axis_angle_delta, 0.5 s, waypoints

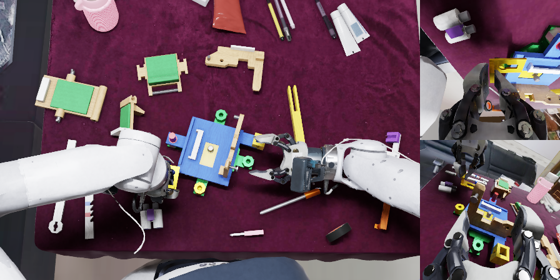R 376 -68 139, 6 100 1, 93 -6 37, 69. L 313 118 97, -3 -16 -99, 99 -14 0, 7. Camera 118 21 1326, 24 0 -97, 2 -100 0

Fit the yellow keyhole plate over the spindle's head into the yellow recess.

right position: 0.0 0.0 0.0; rotation: -0.18 0.02 0.98 0.2; gripper: 7.0
left position: 7.8 -8.6 -1.0; rotation: -0.04 -0.09 -0.99 6.8; gripper: 0.0
